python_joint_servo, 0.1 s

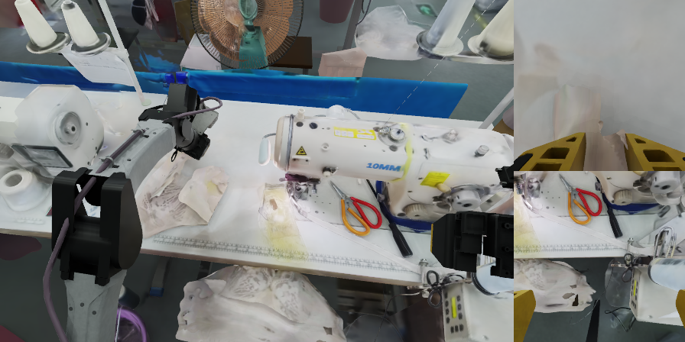R joints -13 76 98 -83 -6 -11, 274 -276 322, 50 -1 -87, -1 -100 1, 94. L joints -1 141 122 -38 -3 23, 608 229 64, 54 6 -84, -32 -91 -27, 25. Camera 94 -8 670, 59 7 -80, 13 -99 0
right.servo_j([-0.230, 1.328, 1.714, -1.453, -0.098, -0.192])
right.gripper.move(0.094)
left.servo_j([-0.023, 2.467, 2.124, -0.655, -0.058, 0.401])
left.gripper.move(0.025)

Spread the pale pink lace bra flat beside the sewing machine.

left.servo_j([0.018, 2.420, 2.139, -0.678, 0.059, 0.423])
left.gripper.move(0.023)
